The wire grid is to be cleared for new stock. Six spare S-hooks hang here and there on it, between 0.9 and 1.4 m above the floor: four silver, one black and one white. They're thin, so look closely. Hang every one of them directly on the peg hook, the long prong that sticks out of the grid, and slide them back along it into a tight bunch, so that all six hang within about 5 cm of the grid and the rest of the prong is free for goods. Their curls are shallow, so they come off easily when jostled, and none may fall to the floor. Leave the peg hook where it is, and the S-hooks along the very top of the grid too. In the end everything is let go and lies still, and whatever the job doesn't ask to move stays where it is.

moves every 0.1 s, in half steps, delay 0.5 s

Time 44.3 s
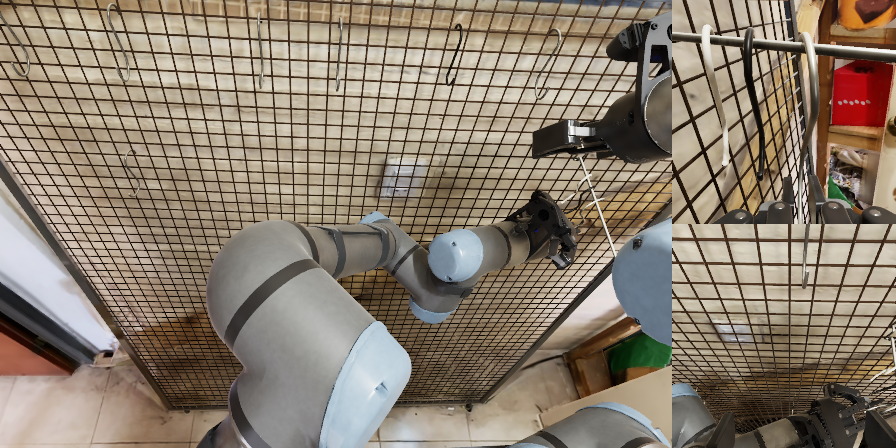C556 R583602349496585553600501506087 L623662360588529538539504408014

L445460475498494500511
L429450469494486504511
L414440460490482506511
L398430453488476509500
L391424445485474511500
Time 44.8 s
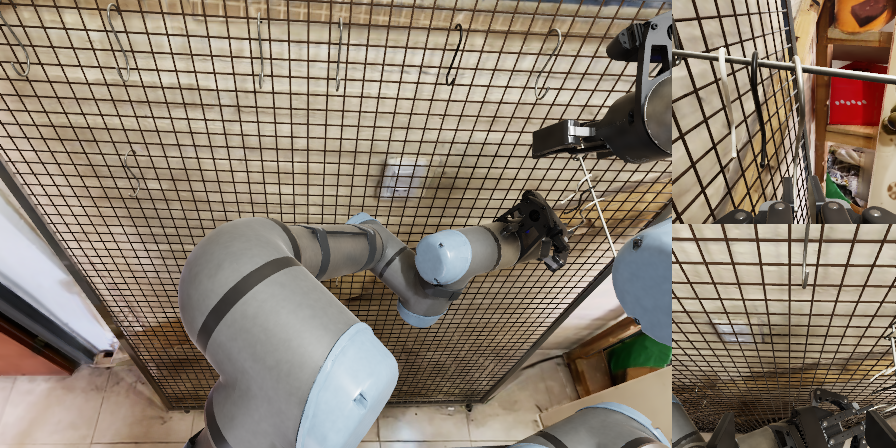C556 R583602349496585553600501506087 L615657357588529538539504408014

L385420440485472511500
L381420440485472511500
L381418438485472511500
L379420438485472511500
L379420438485472511500
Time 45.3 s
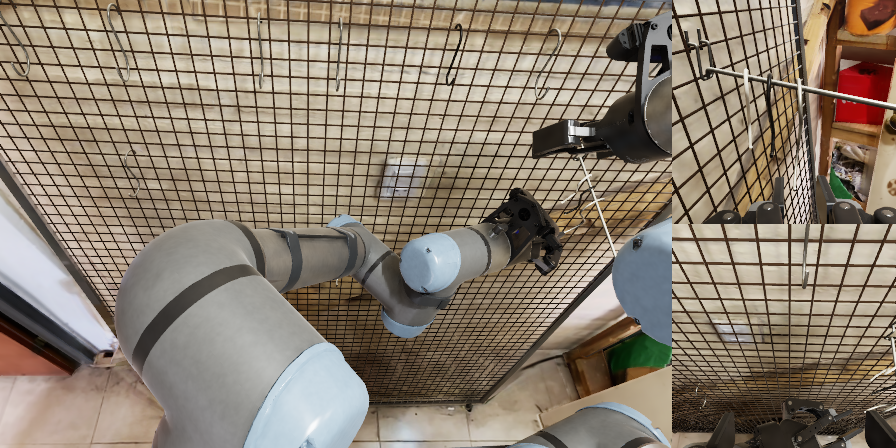C556 R583602349496585553600501506087 L603649351583534544546502411026

L379420438485472511500
L379420438485472511500
L379420438485472511500
L406440451488478507500
L436458467492486506500
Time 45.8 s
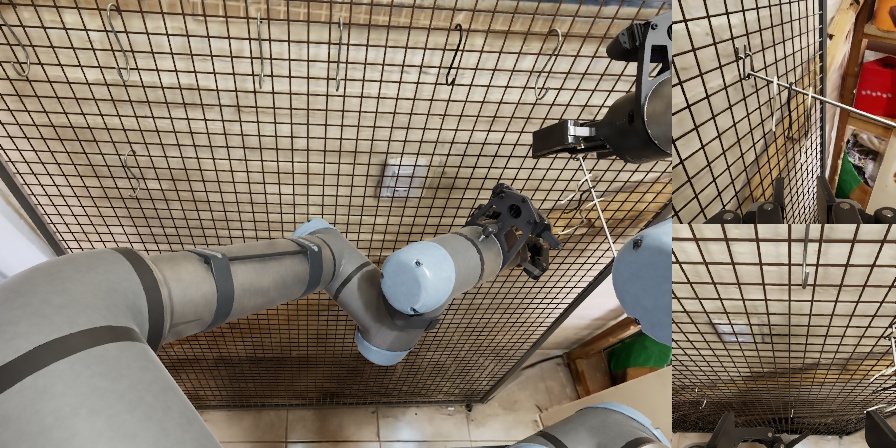C556 R583602349496585553600501506087 L586637342574542552558498419026

L461476480496492504500
L481488489
L490494494
L494496496
L496498498
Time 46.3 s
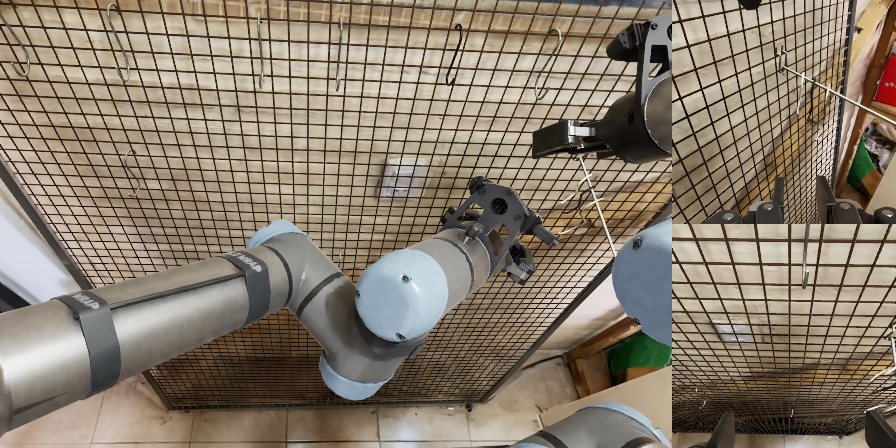C556 R583602349496585553600501506087 L569626334564551558569496428025

hold
hold
hold
hold
L496502508
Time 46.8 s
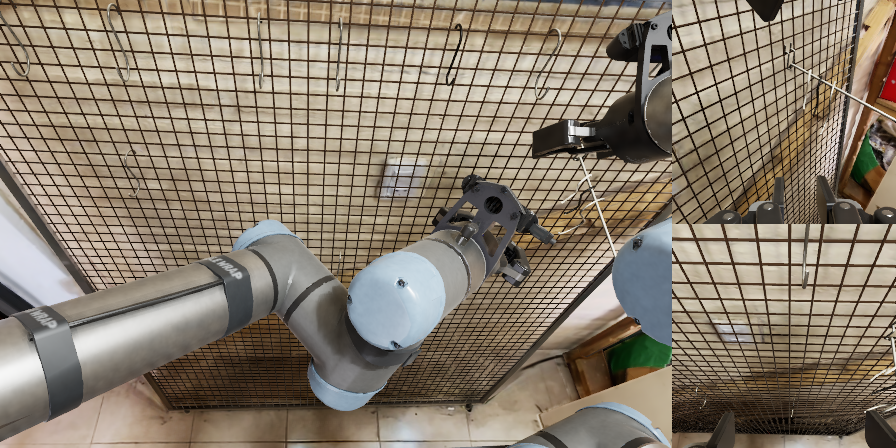C556 R583602349496585553600501506087 L567625333562551559570496429025

L477504525500496502500
L445508551500494506500
L404512581498488510500
L361518609497484516500
L317524631495480518500
L275530641493476522500
L316524611493480518500
L289528608491478518500
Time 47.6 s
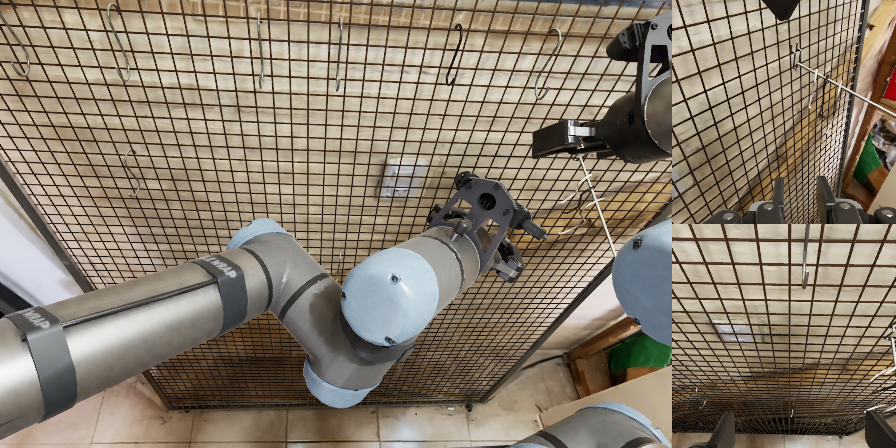C556 R583602349496585553600501506087 L563625336561552560571497430025

L263534601489476517500
L306528577491480514500
L272534573489476514500
L247540562487474513500
L294534544489478512500
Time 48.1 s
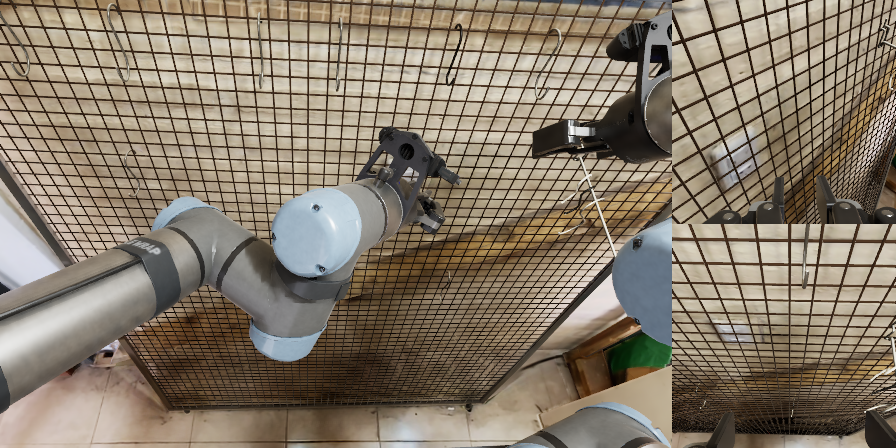C556 R583602349496585553600501506087 L536629355549559564578503438025

L266540533488476509500
L251546518486472509500
L301538508488478505500
L284544496488474505500
L277548479488472503500
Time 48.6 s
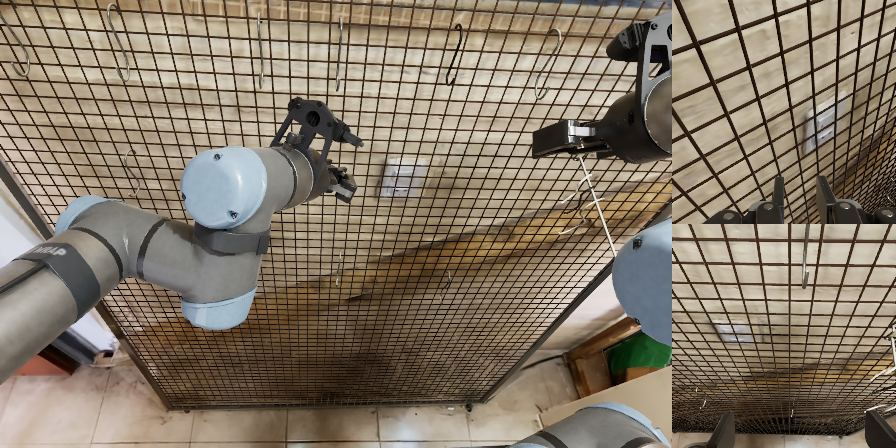C556 R583602349496585553600501506087 L501634367536566566585506448025

L263554465486470501500
L262556453488468499500
L277558441488468495500
L299554436490468494500
L325552436494470494500
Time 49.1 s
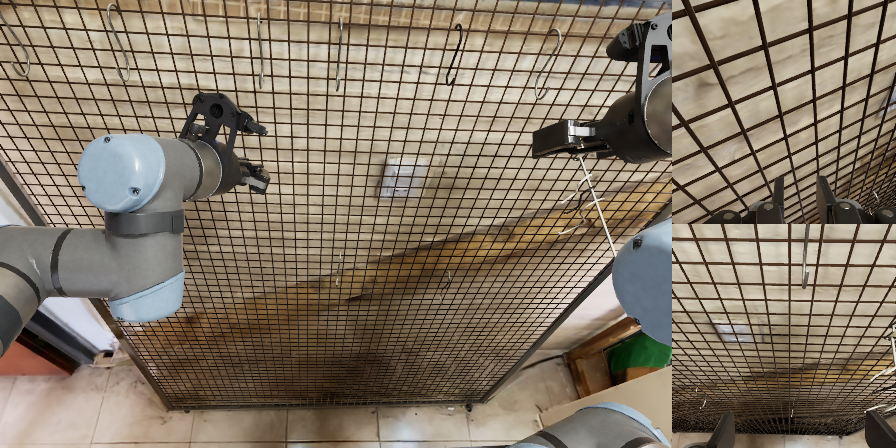C556 R583602349496585553600501506087 L469640369525571565591506459025

L351546439496474494500
L378540446498478494500
L406532455498482494500
L435522469498486496500
L459514480500490498500
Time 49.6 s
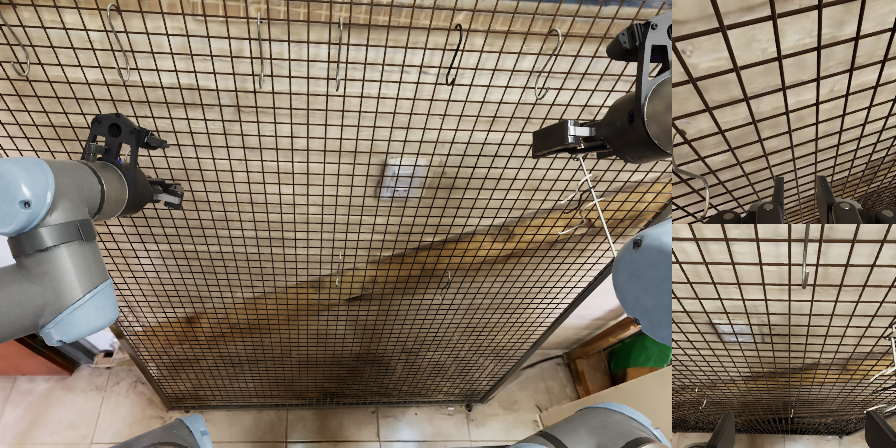C556 R583602349496585553600501506087 L432649361514575564597503475025

L477508489
L488504493
L494502498
hold
hold
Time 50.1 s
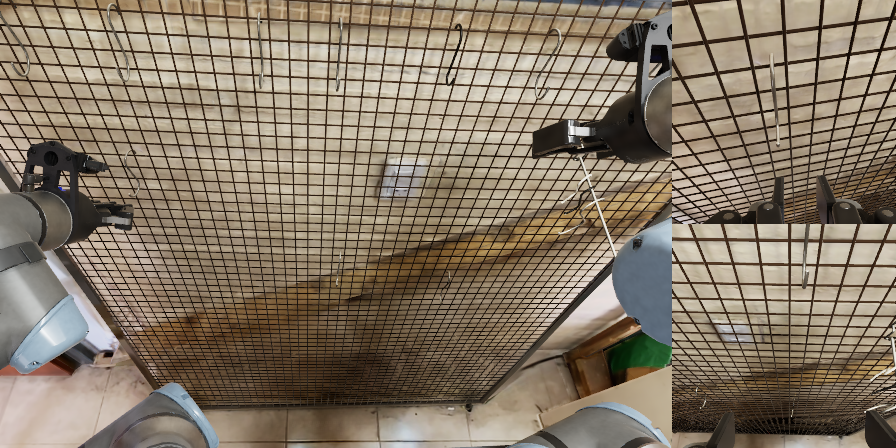C556 R583602349496585553600501506087 L419653355510575565599500484025

hold
hold
hold
L502506510
L501512522
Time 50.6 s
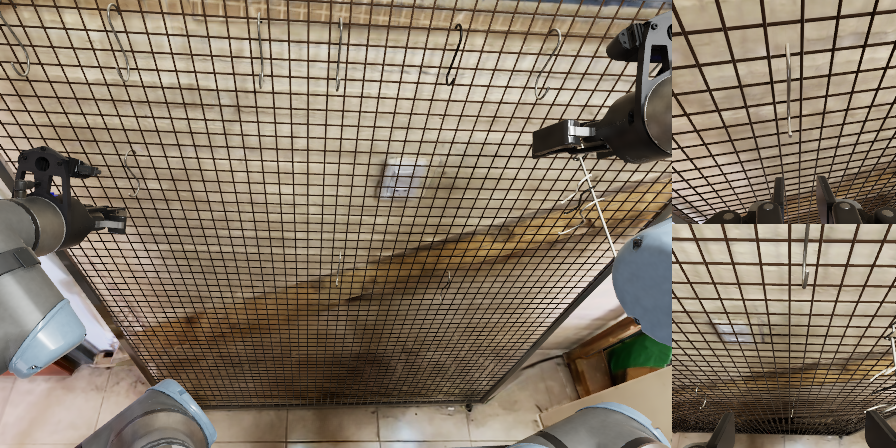C556 R583602349496585553600501506087 L417653354509575565599501486025

L502516532498498500500
L503514528
L502516532
L502514534
L502516538498498500500
L500514532
L500514534
L500516536498498500500
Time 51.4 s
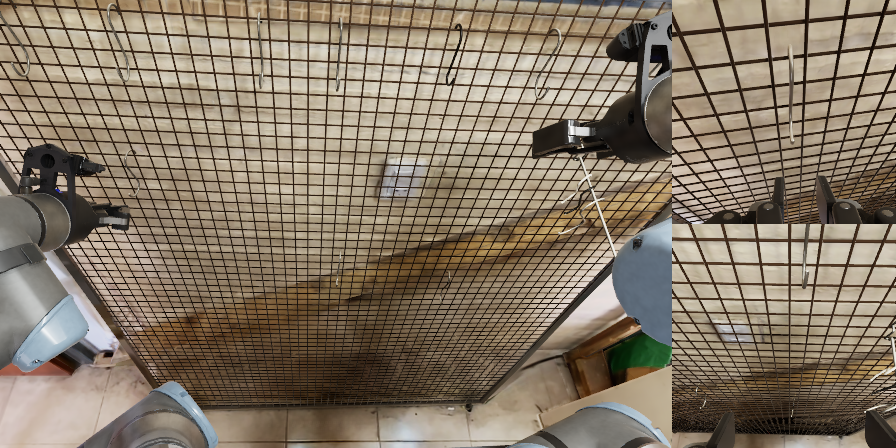C556 R583602349496585553600501506087 L418656358509576565599500486025

L502516538
L502514532
L503516530
L503520528
L503522528
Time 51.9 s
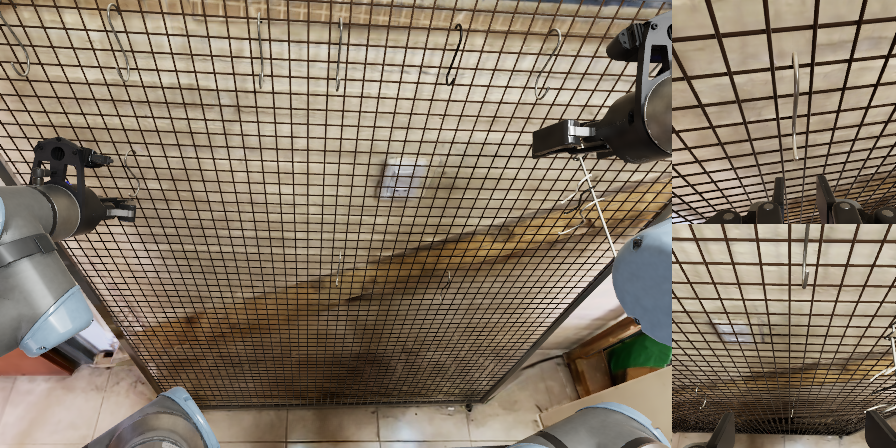C556 R583602349496585553600501506087 L418658363508576564599500487025

L503526528
L503526530
L503528530
L503520524500498500474
L503514516500498500474
